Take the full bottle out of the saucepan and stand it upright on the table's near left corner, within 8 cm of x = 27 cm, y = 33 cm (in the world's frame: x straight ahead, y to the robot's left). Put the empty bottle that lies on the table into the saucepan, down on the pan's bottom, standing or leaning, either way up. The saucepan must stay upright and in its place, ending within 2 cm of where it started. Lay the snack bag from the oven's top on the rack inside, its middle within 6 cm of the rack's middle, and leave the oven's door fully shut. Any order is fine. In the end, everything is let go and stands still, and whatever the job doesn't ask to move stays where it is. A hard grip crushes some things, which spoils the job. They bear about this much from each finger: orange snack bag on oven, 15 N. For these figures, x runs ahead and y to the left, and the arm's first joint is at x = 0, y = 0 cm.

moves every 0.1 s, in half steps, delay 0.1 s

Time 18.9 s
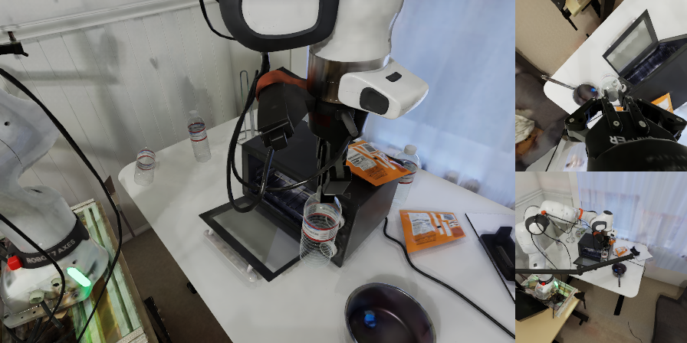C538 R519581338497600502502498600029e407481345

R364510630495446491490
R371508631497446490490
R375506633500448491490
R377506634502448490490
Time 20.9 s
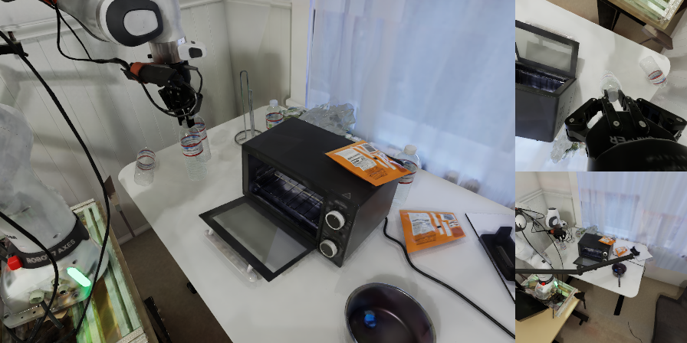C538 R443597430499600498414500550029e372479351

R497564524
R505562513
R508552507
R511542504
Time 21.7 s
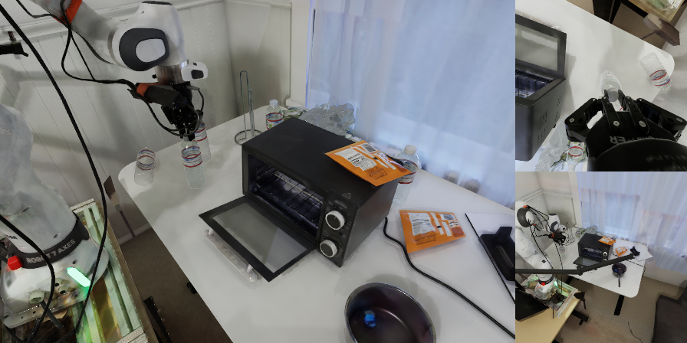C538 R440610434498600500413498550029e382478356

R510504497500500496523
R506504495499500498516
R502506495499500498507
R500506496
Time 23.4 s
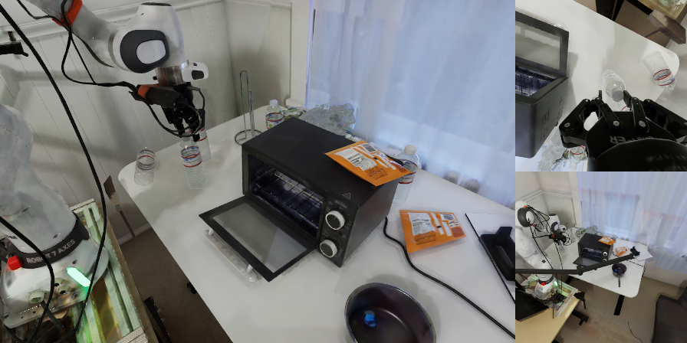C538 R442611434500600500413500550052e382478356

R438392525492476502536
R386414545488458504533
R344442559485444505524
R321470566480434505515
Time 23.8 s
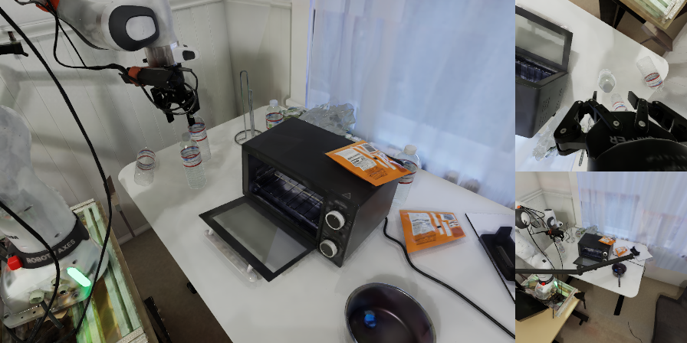C538 R438601437502600497409503542073e376478353

R316484567479430506506
R323490567477430507500
R329494569475430508500
R335510573475432508500
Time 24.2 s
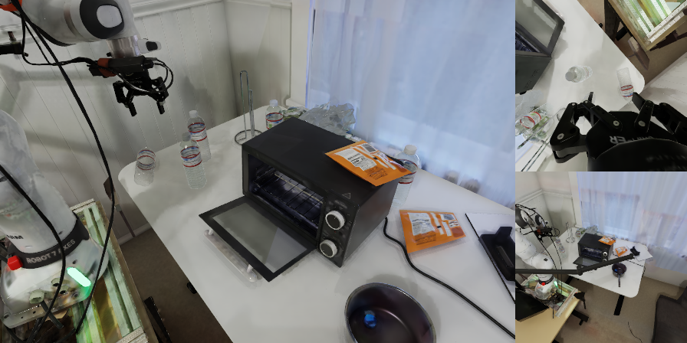C538 R408598448506599488400507506088e374479354

R338524574474434511500
R356562566477444512500
R372592558477456512500
R407628543481474512500
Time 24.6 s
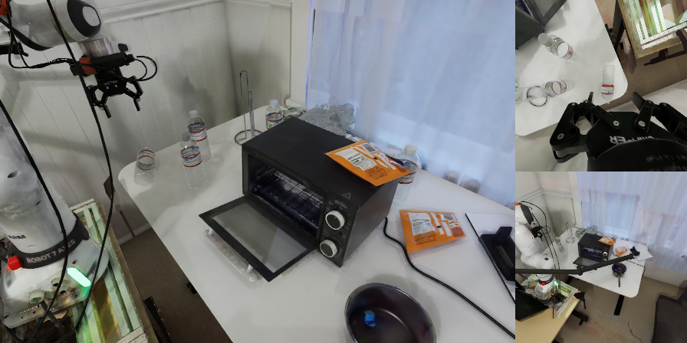C538 R386603457512598482404507472088e383480365

R433650532486486512500
R453666526490494512500
R463672521493500508500
R472622516495502507500
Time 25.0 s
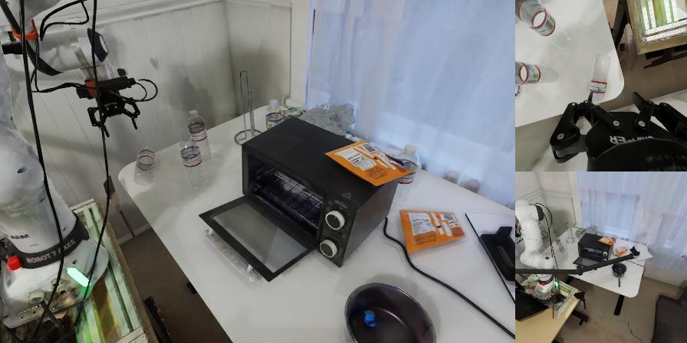C538 R378624461512597478407503463088e398488383

R478572514496502505500
R486524516
R493498517
R497490515
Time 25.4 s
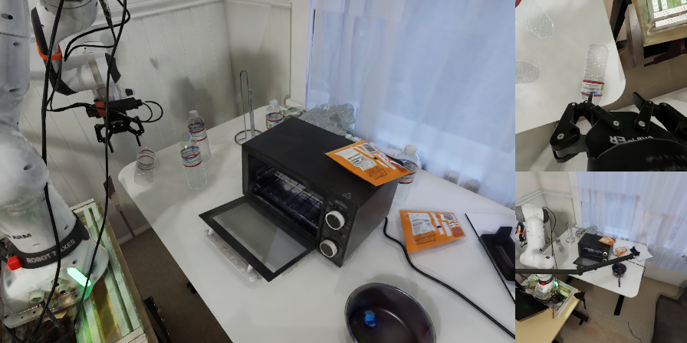C538 R375637461508597476407498464088e405496394

R496492509
R499494503
R501496497
R504496495
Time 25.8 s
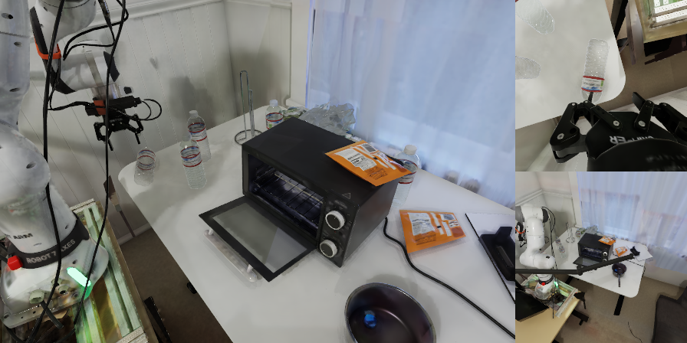C538 R374637463509597477407500463088e404496394

R506496495
R506496495
R502496495
R500496496
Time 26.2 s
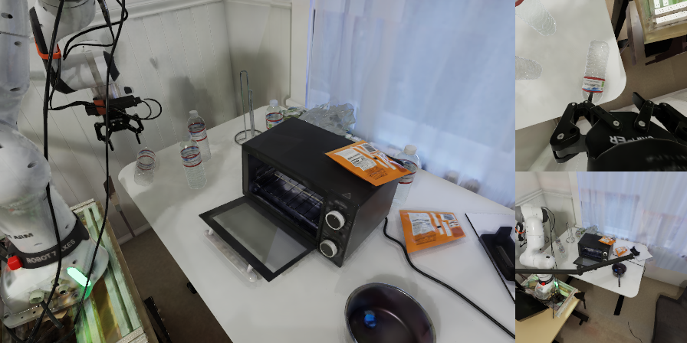C538 R375636463510597476407500464088e404496395

R498496496
R498496496
R496498497
R496500497
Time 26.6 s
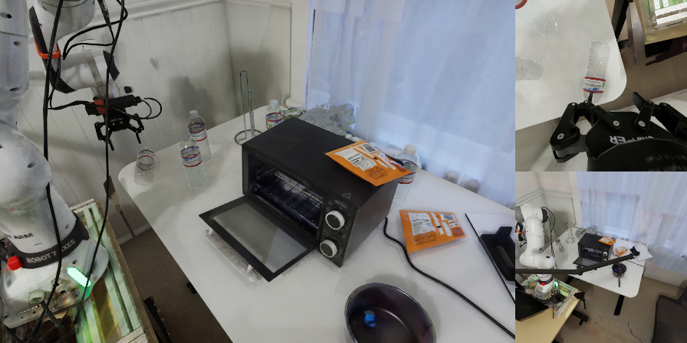C538 R375636463510597476407501464088e403496394

R496500497
R498500496
hold
hold
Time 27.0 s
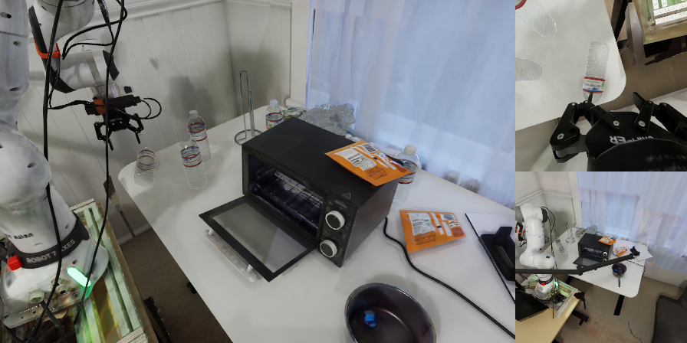C538 R375636463510597476407500464088e404495394

hold
R521500505500506500500
R543500514500514500500
R567500522500522500500
R582500530500528500500
R565532518501522502500
R540562504499514503500
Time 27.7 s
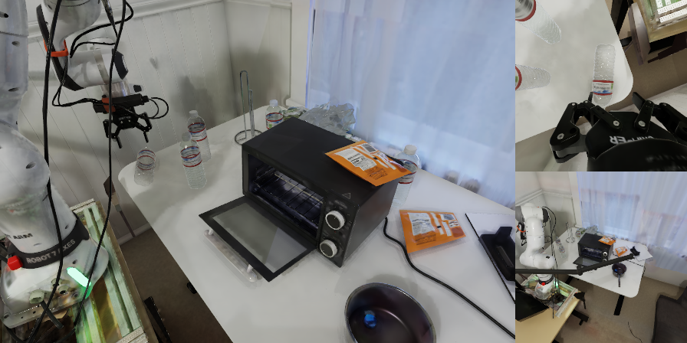C538 R382636464508597475404501471088e405495394

R514582493499508503500
R499594494
R496594497
R496590497
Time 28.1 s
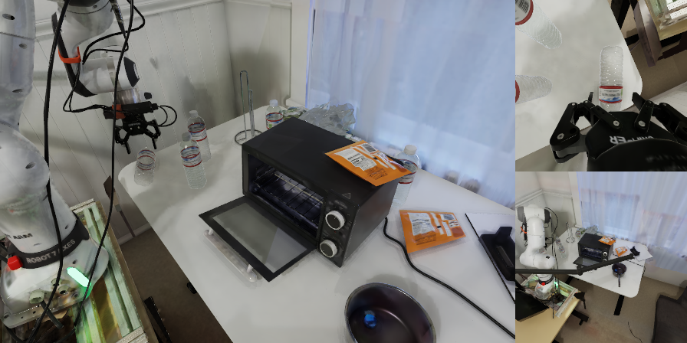C538 R388643462506596472403500477088e408499396

R496568505
R496548509507500501500
R496532513506500499460
R498522514506500499460
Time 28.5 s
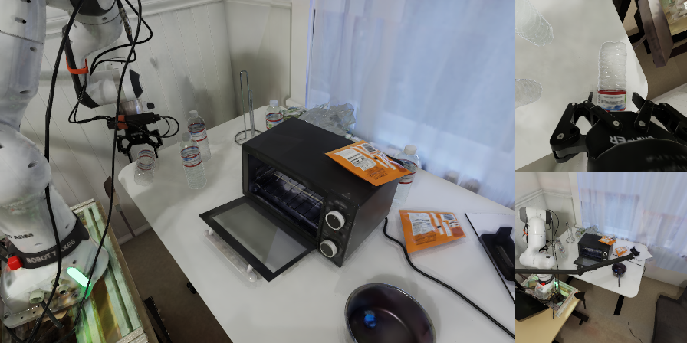C538 R387650460505596472403499477086e410502400

R498520514506500499460
R498520514506500499460
R499520512504502500460
R497518508503502501460
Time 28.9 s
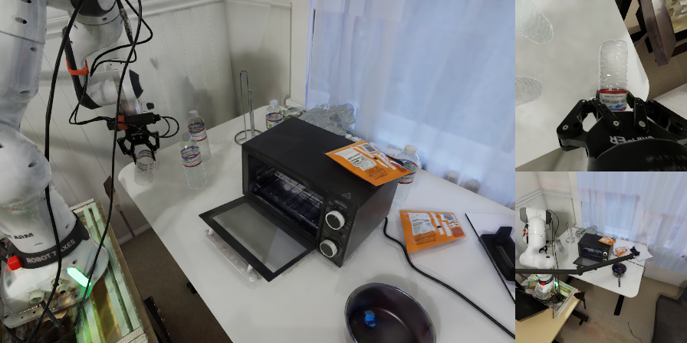C538 R388651461506596473403500477061e410503400

R498516505503502501460
R498514505501500502460
R498512505
R497512504
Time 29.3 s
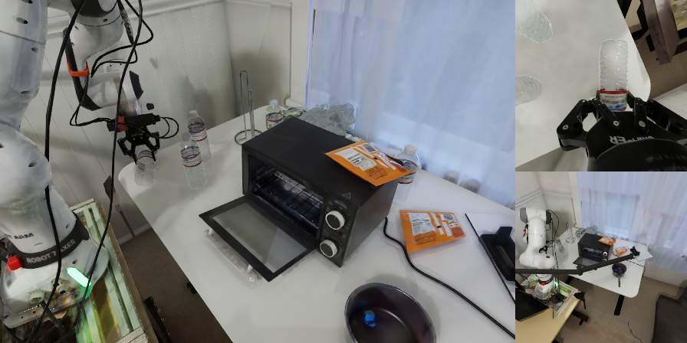C538 R388651462507596474403501477061e410503400

R497512504
R497512504
R497482504
R497450504
R499410503
R500370500
R512330489
R522306477
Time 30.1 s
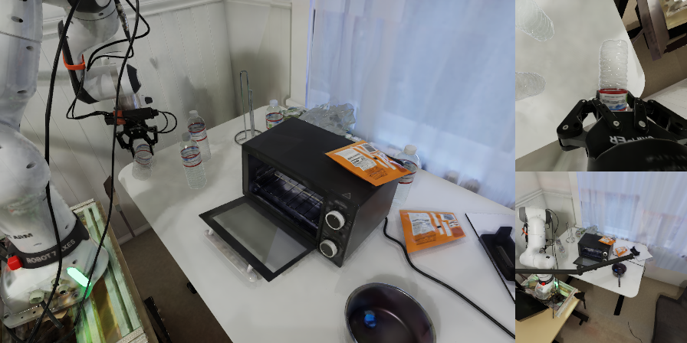C538 R386644465505597477402499478061e408499396

R530294467495498498490
R532294457494496496490
R524348454494496496490
R513404455494496496490
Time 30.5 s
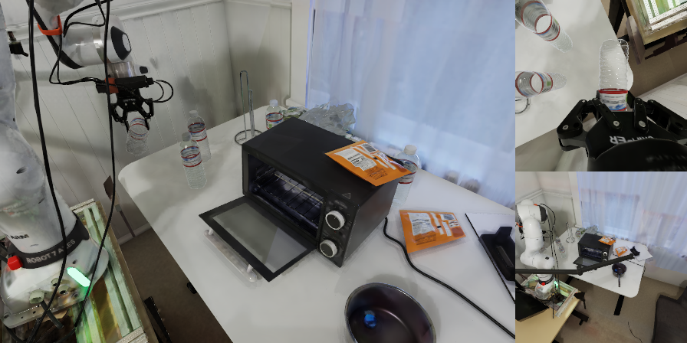C538 R390618467505597478402500479061e401488384

R503454458493496499490
R497482459490496503490
R496490462489498505490
R496488466491498505490
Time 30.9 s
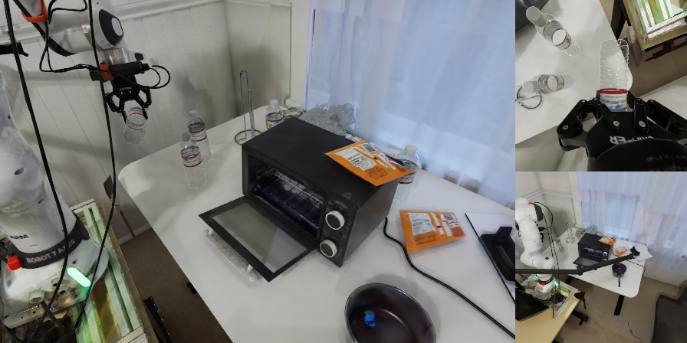C538 R391611465508597478402503478061e396484377

R498484474493498504490
R500484482
R499488489
R500492496
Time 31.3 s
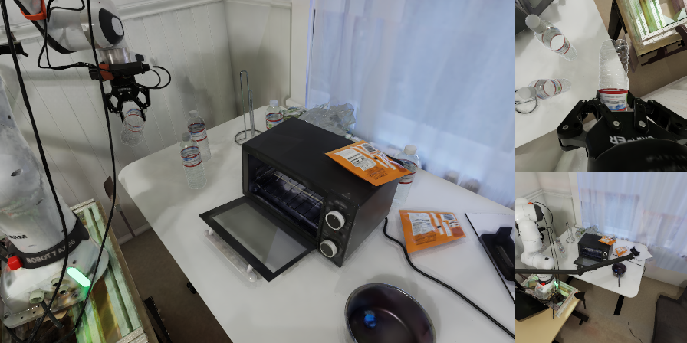C538 R391610462505596474403499477061e396484376

hold
hold
hold
hold
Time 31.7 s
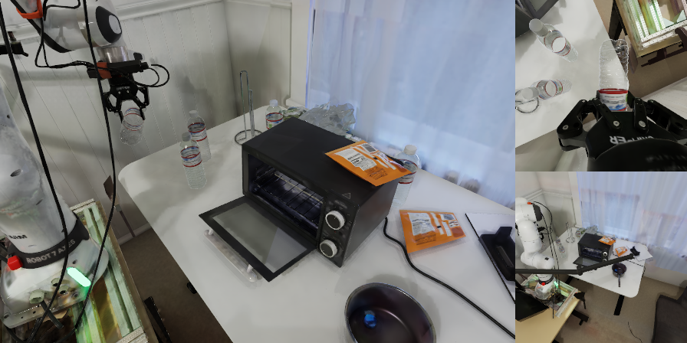C538 R391609461506596474403500477061e394483375

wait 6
R530492494503510501490
R561480483503518501490
R611462466504530500490
R646446453507538496490
R665434441506542495490
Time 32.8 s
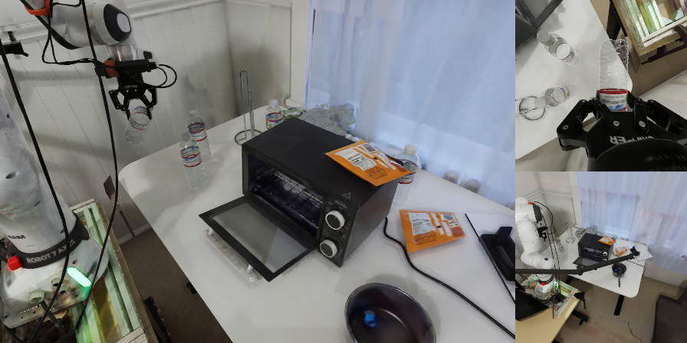C538 R400607459502597475401498487061e394482372

R669428434506544495490
R665426432506544495490
R661428434506544495490
R660430435504546495490
